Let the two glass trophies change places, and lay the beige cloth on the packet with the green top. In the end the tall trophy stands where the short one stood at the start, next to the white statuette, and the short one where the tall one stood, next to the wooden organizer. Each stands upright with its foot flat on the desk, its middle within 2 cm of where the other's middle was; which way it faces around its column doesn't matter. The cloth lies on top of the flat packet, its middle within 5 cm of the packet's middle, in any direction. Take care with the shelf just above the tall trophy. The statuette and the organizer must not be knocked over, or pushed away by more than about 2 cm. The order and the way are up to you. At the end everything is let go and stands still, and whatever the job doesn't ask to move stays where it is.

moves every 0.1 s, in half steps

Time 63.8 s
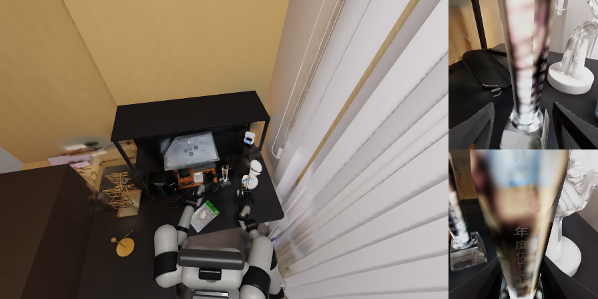C551 R534771394498515599600500502035e557759264 L498776413578513561562501421056e441759296

R469496554500506502490 L450508467
R480500561502506500490e437518550 L442500467
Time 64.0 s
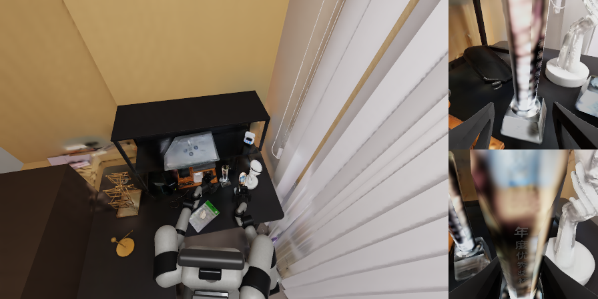C551 R531772399500515599600500500035e552760269 L494776410578513561561501421056e438759292

R485498555502506500490e430518542 L440500474
R481496553 L444504471
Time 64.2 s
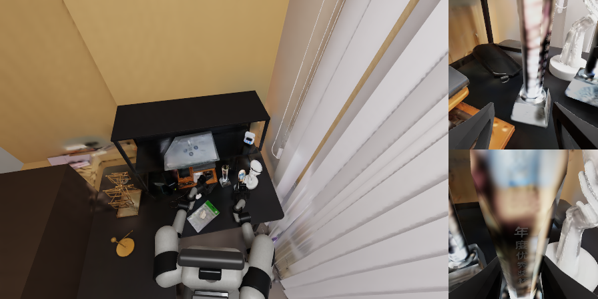C551 R530773404502515599600500498035e546762273 L487775408578513561562501421056e434760289

R488498559 L442498467
R491496557e455502547 L438498472
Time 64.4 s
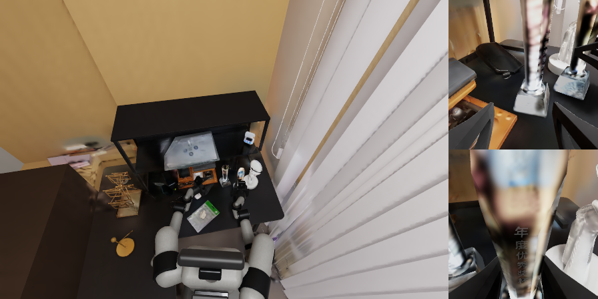C551 R530775409502516599600500498035e543762278 L481774405578513561562501421056e432760286

R492488563e445500549 L467506482
R490490565 L493508490
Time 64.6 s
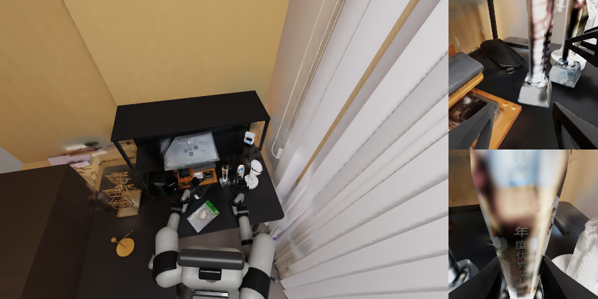C551 R530775413502515599600500498035e538762281 L478774404578514562562501422056e430760284

R487492545 L504502496
R488482541e468494534 L502502496
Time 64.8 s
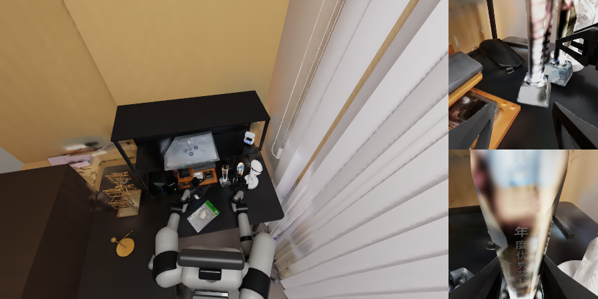C551 R530776418502515599600500498035e535761286 L478774404578514561562501421056e430760284

R488486541e460492534
R486488541
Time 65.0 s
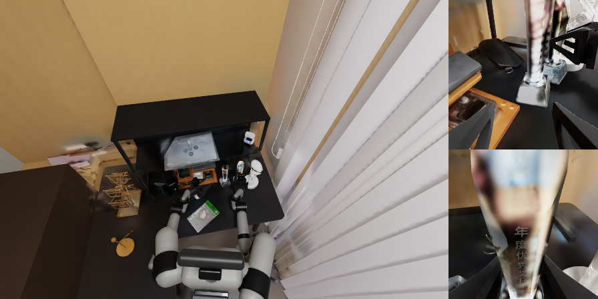C551 R530776422502515599600500497035e532761288 L478775403578514561562501421056e430760284

R486482527
R489484523
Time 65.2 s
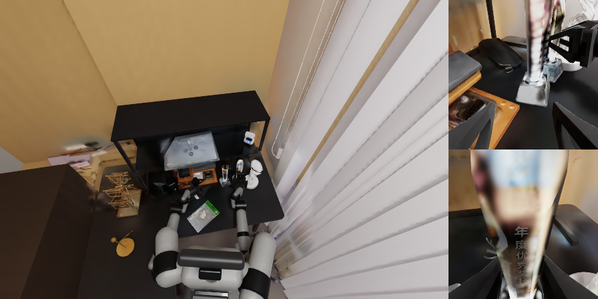C551 R529776423502515599600500498035e531760290 L478775403578514561562501421056e430760284

R491488523e477494519
R489486525e473492520
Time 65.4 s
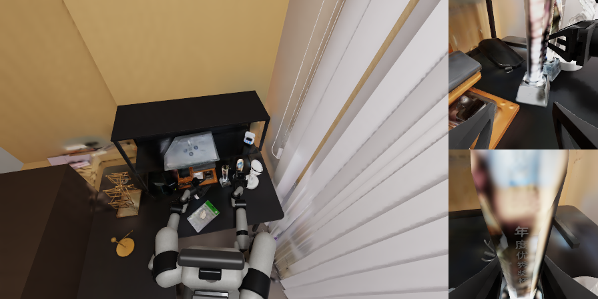C551 R530776425502515599600500498035e529760292 L478775403578514561562501421056e430760284

R487486517
R485492511
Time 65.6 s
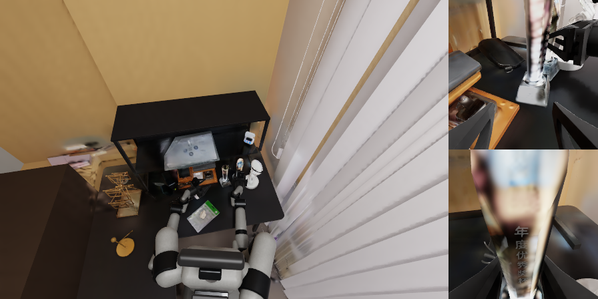C551 R529776426503515599600500497035e528760293 L478775403578514561562501421056e430760284

R489494509
R488494507
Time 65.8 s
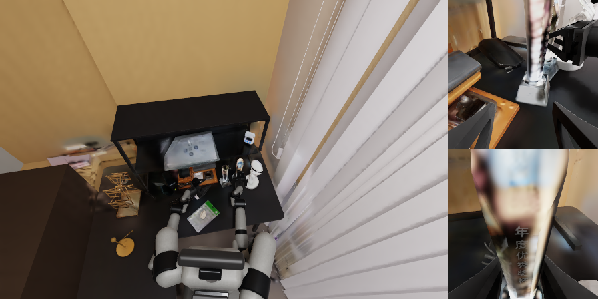C551 R529776426502514599600500497035e528759293 L478775403578514561562501421056e430760284

R488498507e484498505
R488504507e482498505
